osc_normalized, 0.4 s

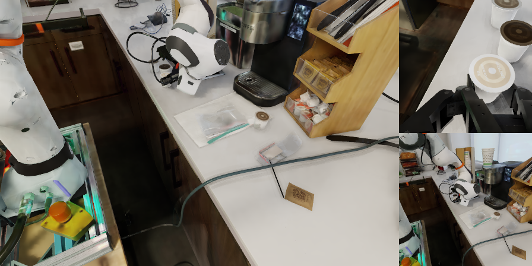R 431 241 24, -23 79 -57, 96 28 0, 37. Camera 170 -541 483, 34 66 -67, 89 -46 0

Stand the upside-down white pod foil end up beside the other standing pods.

[0.002, -0.003, -0.012, 0.014, 0.000, -0.001, 1.00]
